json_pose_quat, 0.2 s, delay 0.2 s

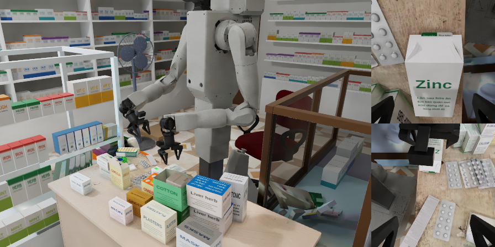R 423 -111 175, -22 73 -64, 96 28 0, 81. L 355 100 79, -2 20 -98, -99 -16 -2, 85. Base. Head 0 66. Camera 1056 1335 813, -51 -79 -34, -84 54 0
{"right": {"position": [0.423, -0.111, 0.175], "rotation": [0.338, -0.545, -0.724, -0.252], "gripper": 0.081}, "left": {"position": [0.355, 0.100, 0.079], "rotation": [0.070, -0.758, 0.645, 0.070], "gripper": 0.085}, "base": [0.000, 0.000, 0.000], "head": [0.001, 1.155]}

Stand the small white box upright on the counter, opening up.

{"right": {"position": [0.423, -0.111, 0.174], "rotation": [0.338, -0.546, -0.724, -0.251], "gripper": 0.082}, "left": {"position": [0.358, 0.097, 0.079], "rotation": [0.073, -0.758, 0.644, 0.073], "gripper": 0.086}}
